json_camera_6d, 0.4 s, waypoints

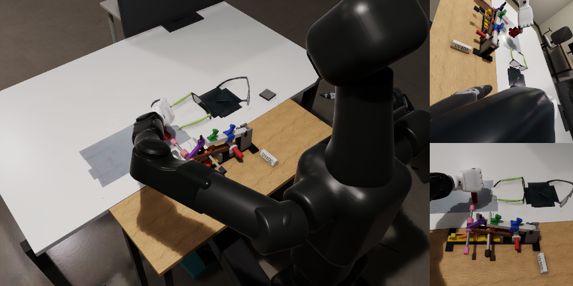R 335 -175 1323, -88 36 31, -40 -91 -8, 27, tips -31 85 170, -32 134 177, -33 99 117, -52 101 114, -69 103 109. L -201 -73 1376, -50 10 86, 72 -50 48, 19, tips -7 90 172, -7 133 184, 6 98 122, 25 101 123, 44 103 122. Camera 1054, 0 -68 -74
{"right": {"position": [0.335, -0.175, 1.323], "rotation": [-0.251, 0.194, -0.949, -0.402, -0.912, -0.080], "gripper": 0.027, "thumb": [-0.031, 0.085, 0.170], "index": [-0.032, 0.134, 0.177], "middle": [-0.033, 0.099, 0.117], "ring": [-0.052, 0.101, 0.114], "little": [-0.069, 0.103, 0.109]}, "left": {"position": [-0.201, -0.073, 1.376], "rotation": [-0.481, -0.858, -0.179, 0.717, -0.503, 0.482], "gripper": 0.019, "thumb": [-0.007, 0.090, 0.172], "index": [-0.007, 0.133, 0.184], "middle": [0.006, 0.098, 0.122], "ring": [0.025, 0.101, 0.123], "little": [0.044, 0.103, 0.122]}}

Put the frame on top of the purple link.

{"right": {"position": [0.335, -0.175, 1.323], "rotation": [-0.252, 0.193, -0.948, -0.403, -0.912, -0.079], "gripper": 0.032, "thumb": [-0.031, 0.085, 0.170], "index": [-0.032, 0.133, 0.176], "middle": [-0.033, 0.099, 0.117], "ring": [-0.052, 0.101, 0.114], "little": [-0.069, 0.103, 0.109]}, "left": {"position": [-0.208, -0.078, 1.369], "rotation": [-0.495, -0.848, -0.187, 0.707, -0.518, 0.482], "gripper": 0.000, "thumb": [-0.007, 0.090, 0.172], "index": [-0.007, 0.133, 0.184], "middle": [0.006, 0.098, 0.122], "ring": [0.025, 0.101, 0.123], "little": [0.044, 0.103, 0.122]}}
